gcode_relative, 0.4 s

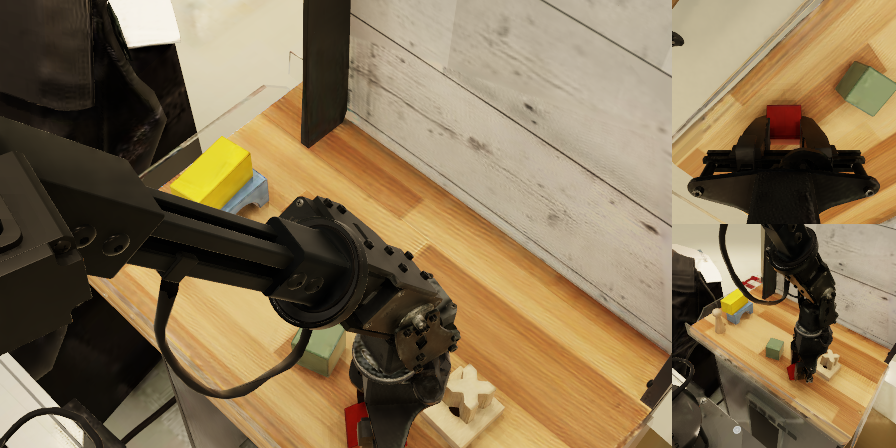R 219 -45 33, -2 1 -100, 67 74 -1, 28. Camera 36 -185 591, 41 39 -83, 69 -72 0

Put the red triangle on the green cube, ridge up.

G91 G1 X7.2 Y29.2 Z23.8 A0.2 B0.8 C30.5 S0.0
